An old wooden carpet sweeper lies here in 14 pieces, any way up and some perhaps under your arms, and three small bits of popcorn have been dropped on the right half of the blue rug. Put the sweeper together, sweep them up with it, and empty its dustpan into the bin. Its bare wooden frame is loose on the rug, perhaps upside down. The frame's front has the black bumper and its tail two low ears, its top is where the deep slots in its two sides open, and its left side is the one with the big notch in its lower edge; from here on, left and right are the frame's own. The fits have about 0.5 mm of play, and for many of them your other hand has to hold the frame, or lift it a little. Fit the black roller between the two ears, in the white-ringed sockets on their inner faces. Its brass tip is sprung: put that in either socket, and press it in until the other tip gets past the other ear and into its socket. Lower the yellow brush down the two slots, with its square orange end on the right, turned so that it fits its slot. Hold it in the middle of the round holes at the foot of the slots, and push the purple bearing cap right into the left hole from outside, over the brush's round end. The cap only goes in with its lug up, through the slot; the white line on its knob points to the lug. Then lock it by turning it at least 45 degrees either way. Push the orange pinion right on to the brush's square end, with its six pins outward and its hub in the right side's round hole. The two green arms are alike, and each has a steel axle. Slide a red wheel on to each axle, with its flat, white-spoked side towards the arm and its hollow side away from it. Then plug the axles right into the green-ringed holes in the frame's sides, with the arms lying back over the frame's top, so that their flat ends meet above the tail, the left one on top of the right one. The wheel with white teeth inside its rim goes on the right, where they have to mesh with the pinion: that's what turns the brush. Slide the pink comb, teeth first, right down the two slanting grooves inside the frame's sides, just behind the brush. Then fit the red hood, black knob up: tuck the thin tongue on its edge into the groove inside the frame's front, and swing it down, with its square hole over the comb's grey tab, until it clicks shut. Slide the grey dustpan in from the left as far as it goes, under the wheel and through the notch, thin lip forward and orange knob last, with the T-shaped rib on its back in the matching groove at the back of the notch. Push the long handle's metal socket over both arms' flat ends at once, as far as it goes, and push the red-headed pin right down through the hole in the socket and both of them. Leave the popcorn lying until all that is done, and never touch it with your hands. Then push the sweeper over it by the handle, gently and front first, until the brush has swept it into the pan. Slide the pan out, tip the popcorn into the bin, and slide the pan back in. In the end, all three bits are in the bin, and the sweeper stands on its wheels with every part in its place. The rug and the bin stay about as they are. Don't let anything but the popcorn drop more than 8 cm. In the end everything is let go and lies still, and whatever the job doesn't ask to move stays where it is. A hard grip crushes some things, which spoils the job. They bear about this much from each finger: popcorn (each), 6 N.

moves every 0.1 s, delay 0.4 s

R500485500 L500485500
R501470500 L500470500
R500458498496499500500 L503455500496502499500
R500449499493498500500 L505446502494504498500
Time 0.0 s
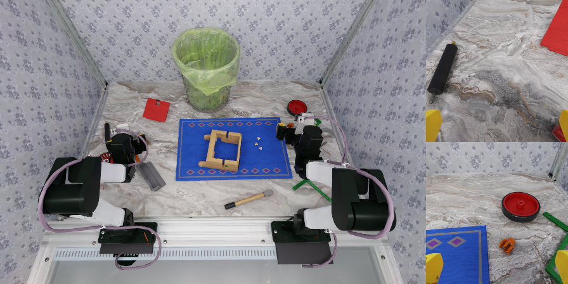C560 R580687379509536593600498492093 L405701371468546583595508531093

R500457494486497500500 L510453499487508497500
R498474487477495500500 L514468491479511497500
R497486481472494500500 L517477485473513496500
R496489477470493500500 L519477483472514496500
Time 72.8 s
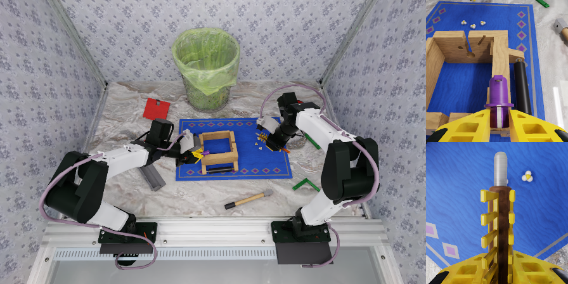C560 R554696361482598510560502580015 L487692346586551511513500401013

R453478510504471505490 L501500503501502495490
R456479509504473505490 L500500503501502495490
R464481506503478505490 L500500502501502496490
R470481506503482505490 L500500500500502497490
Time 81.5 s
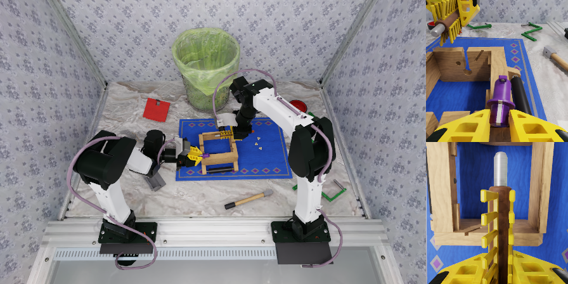C560 R517688366475597495487502599015 L486696347598518507508497400014

R494487498498500500490 L493494500
R488473496496500500490 L487488498
R475480492491500500490 L478486494500498502490
R465502483484501498490 L474485488501498504490
R470526478479501496490 L480490484501500504490
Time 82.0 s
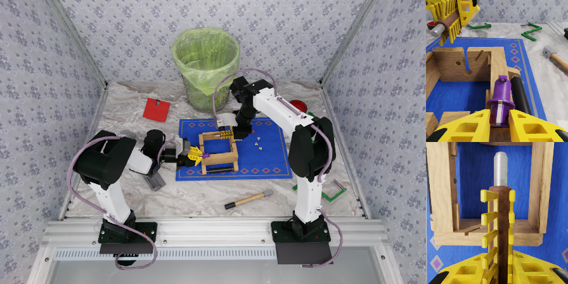C560 R517688366475597495487502599015 L486696347598518507508497400014

R478547478478502495490 L478499480498500506490
R484552482482503497490 L474505478496499507490
R485551487484503498490 L468512489496496511490
R485555489484502499490 L466519500497495515490
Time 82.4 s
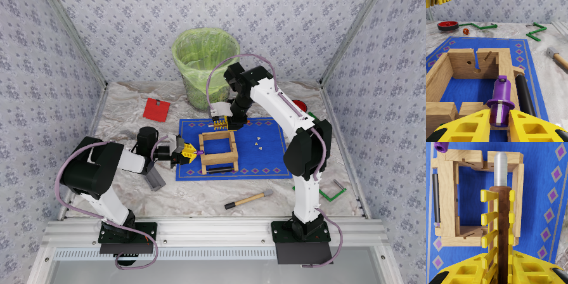C560 R509676368472596497486499599015 L480691348597520511512499401014

R485548492486502500490 L478518501497497512490
R488542493485502500490 L490521512499498512490
R491536494484503500490 L499526517498498511490
R492533494484502500490 L502527523498497510490
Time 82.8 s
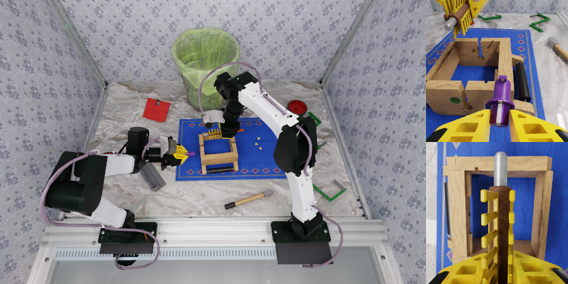C560 R506685364476596486487511598015 L471691346595528515516499401014

R495526493485502500490 L503524524500497509490
R497520489487502500490 L506519520501498507490
R498515489489502500490 L507514519503499506490
R498515490490502500490 L506510516503499504490
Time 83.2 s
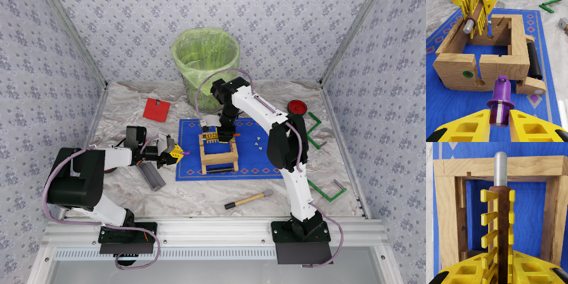C560 R503693364477595478488519597015 L467697351591538518520499402014

R498515490491501500490 L506508513504499503490
R498516491491501500490 L506509509504499502490
R499515492492501500490 L507509506503500501490
R500511494494501500490 L507509505
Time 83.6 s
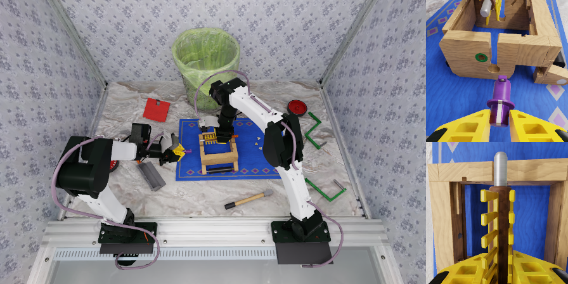C560 R502695364477594475488523597015 L467703356588544518522497402014

R501505496497501500490 L507509504
R501501498 L508509504
R502501498 L507507503
R503501499 L506505502
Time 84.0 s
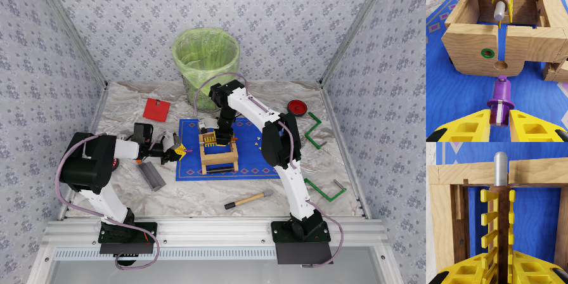C560 R501698362477592469488529595015 L468706357587545519522499402014

R503501499 L504503501
R502501499 L504503501
R502500500 L504504500
L504504500
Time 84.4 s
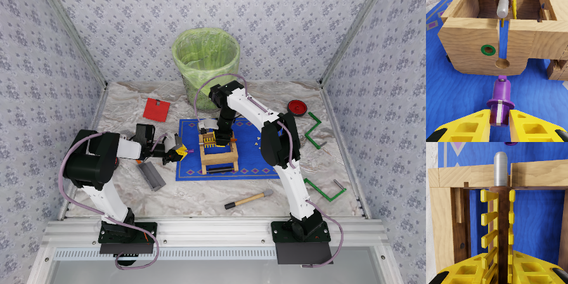C560 R501699362476592468488530595015 L469708358587545519521499402014

L503504499
L501503499
L500503498
L500502498
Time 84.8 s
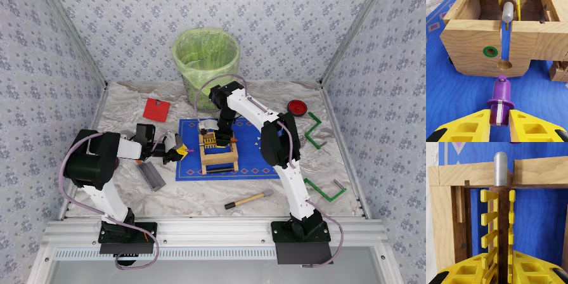C560 R501699361477592467489531594015 L470708359587545519521501402014

L500502498
hold
hold
hold
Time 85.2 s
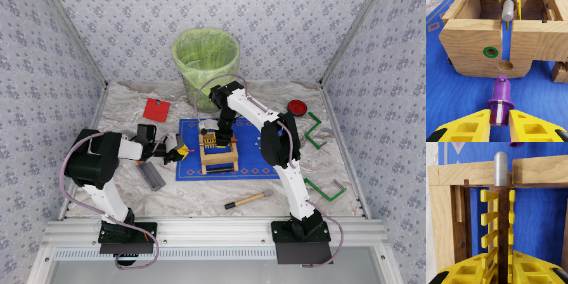C560 R502699362476592467489531594015 L470708359587545520522501402013

R500502500500500500490
R500504499499500500490
R500506500
R500506500498500500490
R500507500
R500507500
R499508500
R499508500
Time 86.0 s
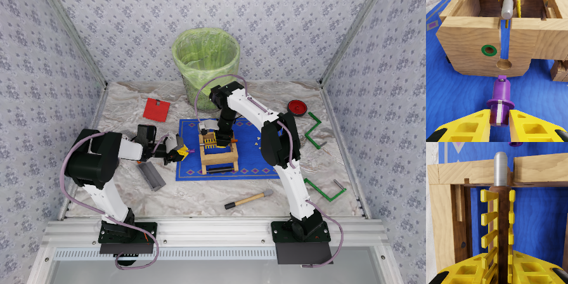C560 R502699361477591467489531594015 L470708359587545520522501402013

R499509500
R498509500
R498510501
R498510501
R498510501
R498510501
R498509501
R498508502
R498505502
R498502502
R498503502
R498503502
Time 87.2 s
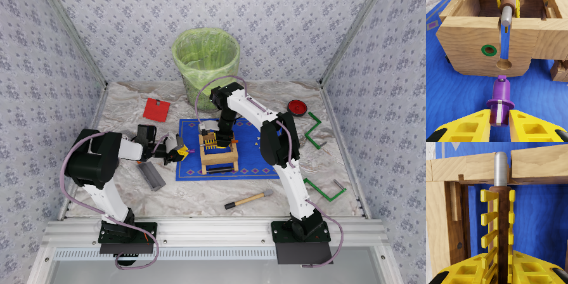C560 R502701361477591466490533594015 L470708359587545520522501402013

R498502502
R498502501
R498499502
R498494502
R498494502
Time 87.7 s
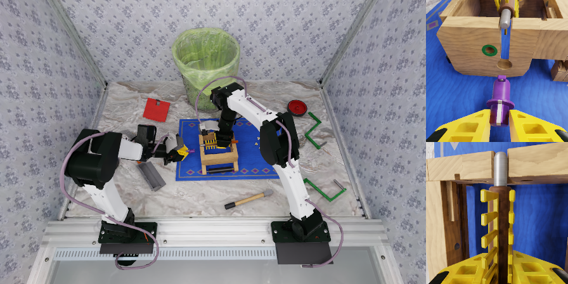C560 R502702361477591465490534594015 L470708359587545520522501402013

R498494502
R498494502
R496498500503499502490
R494502498504498502490
R495506498505499502490
R497508498506499501490
R497504500508499501490 L503500500
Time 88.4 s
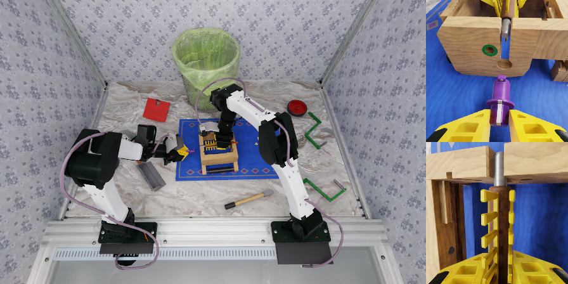C560 R502704361478591464490535593015 L470708359587545520522501402013

R497501500509499501490 L506500500
R497500500510499501490 L508501501
R498501501510500500490 L509501503
R499501501511500500490 L508501505
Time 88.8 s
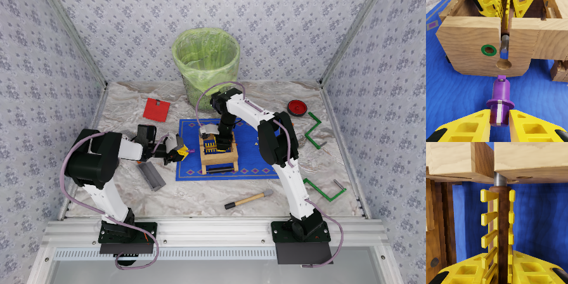C560 R502709361477591465489533594015 L470708358587545520522501402013

R499501501512500499490 L508500507
R499500502513500499490 L505499507502498500490
R499498503514500498490 L502498507502498500490
R499497504515501499490 L500498507502498500490
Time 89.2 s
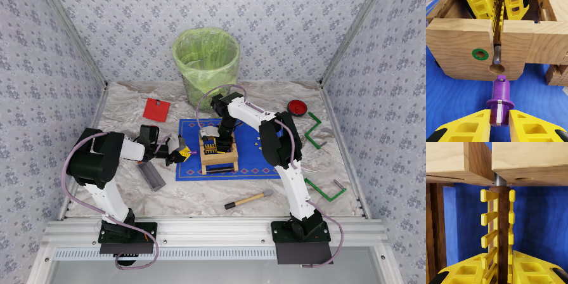C560 R501711361474592470488527595015 L473709357587545517520499402013

R499497505515501499490 L500497507502498501490
R500497505514501499490 L500498507502498501490
R500498505512501498490 L500497507502498500490
R500499505510501498490 L501497506502498500490
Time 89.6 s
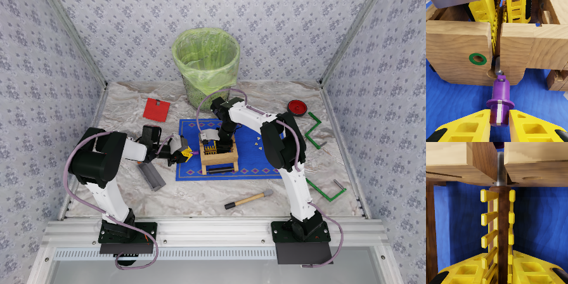C560 R501713361473594478487519597015 L474710357588545517520498402013

R500499505509502498490 L501497505
R500499504508502498490 L501498504
R501499504507501498490 L500498502
R501499504506501498490 L500498501
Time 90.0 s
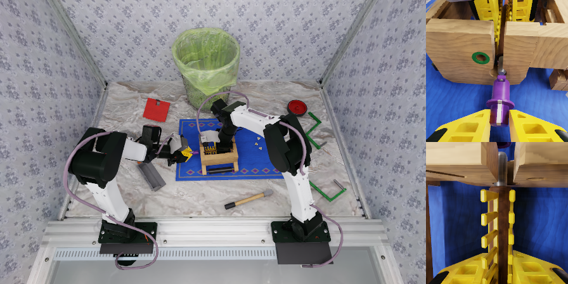C560 R501713361472595485487511598015 L474710358587546518521499402013

R501499504506501498490
R501499504506501498490
R501499504505501498490
R501498504504501499490
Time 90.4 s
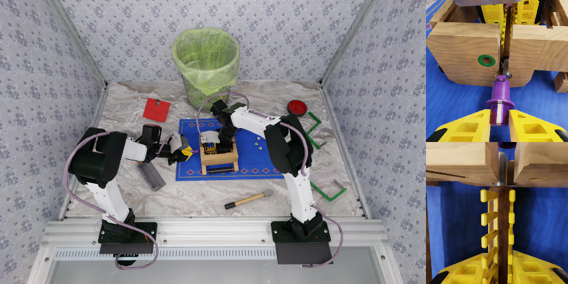C560 R501713361472595488487509599015 L474709359587546520522500402013

R501498502
R501498499
R501498498
R501498498
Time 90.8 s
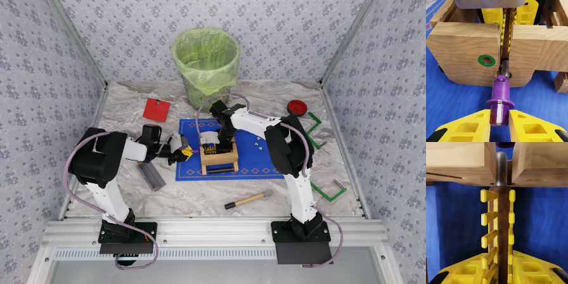C560 R501713362473596492487505599015 L474709359587546520522500402013

R501498498
R500499497
R500499497
R500499498
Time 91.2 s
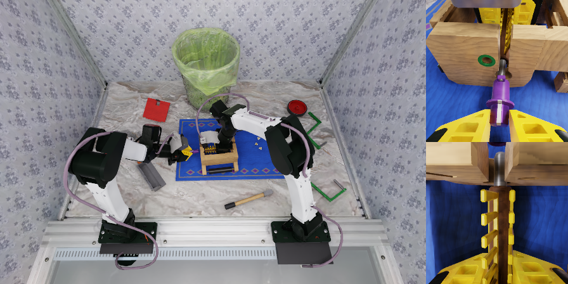C560 R501713363473596494488503599015 L474709359587546520522500402013

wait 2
L501499501
R500499498
R500499498498500500490 L502499500501501500490
R500499498 L503499500
R501499498 L503499500
R501499498 L503499501500502500490
L502499501
L502499501
hold
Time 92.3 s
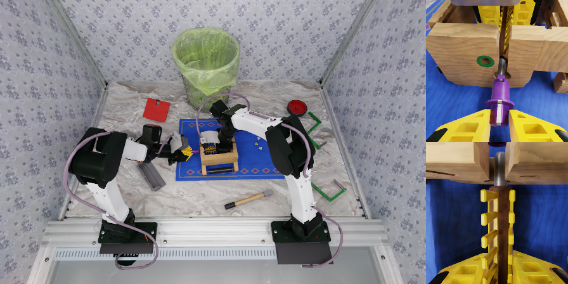C560 R502713363474596494488503599015 L475709358587546519522500402013

L501502498
R499499501 L501502498
R498499501 L500501498
R498499501 L500502498
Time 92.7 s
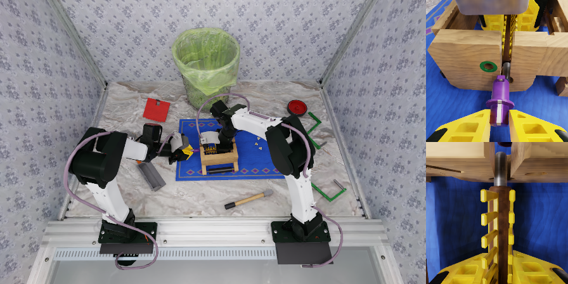C560 R502713362474596493488504599015 L475709359587545519521501402013

L500502498
hold
hold
hold
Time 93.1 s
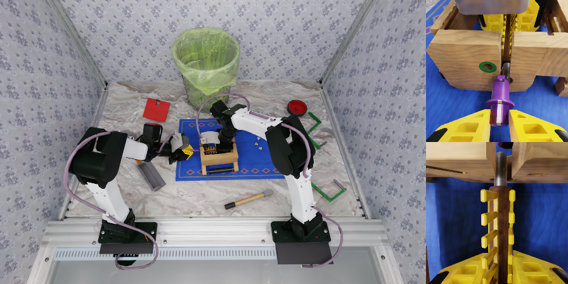C560 R502713362474596493488504599015 L475709359587546519521500402013

hold
R500502500 L501501499
hold
R500502499501500500490 L502501499
R500502500 L502501499499501499490
R500503500 L502501499
R500503500 L502501500
R500503500 L503501500
R500503500 L504500500
R501503499 L505500500
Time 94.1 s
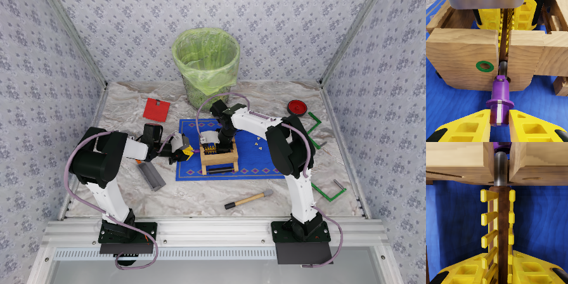C560 R501712362473596493488504599015 L475709359587546518520500402013

R501502500 L505499502
L505499502
L506499502
L506499502
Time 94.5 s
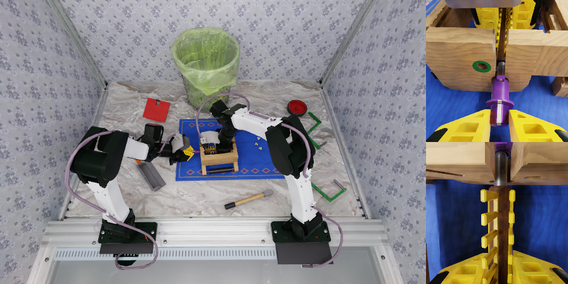C560 R502713362473596492488504599015 L476710358587546517519499402013

L505499503
L505499503
L505499503
L505499503
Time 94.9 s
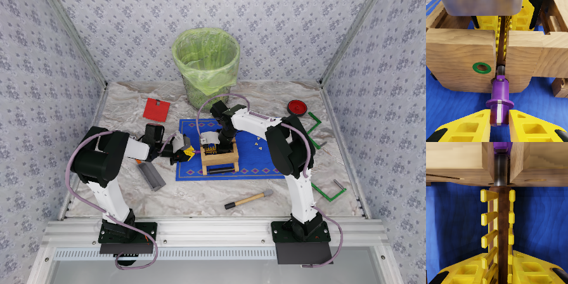C560 R502713362473596493488504599015 L477709358587546516519498402013

L504499503
L503499502
L501500502
L499500502
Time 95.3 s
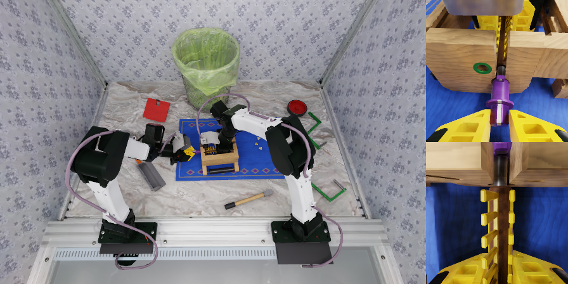C560 R502713362473596493488504599015 L477709358588546516519498402013

L498500502
L498500501
L498500501
L498500501
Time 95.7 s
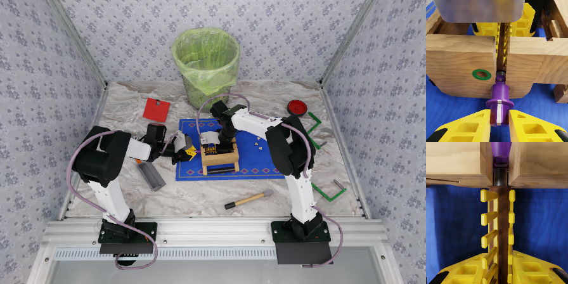C560 R502713362473596493488504599015 L478709359588545516519499402013

L498500501
L498500501
L498500501
L498500501
R500500500500500500514
R500500500500500500508
R500500500500500500506
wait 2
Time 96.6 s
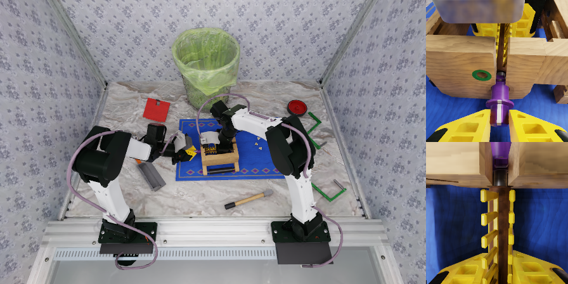C560 R502713362473596493488504599015 L478709359588545516519499402013

hold
hold
R502496503
R504493506500501500500
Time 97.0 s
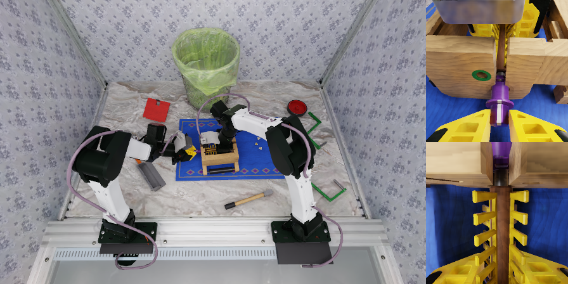C560 R502713362473596493488504599023 L479709359588545517519499402013

R506487507500501500507
R506481507500500500507
R509473507500500500506
R511468507
R515461507501500501505
R518456506501499501505
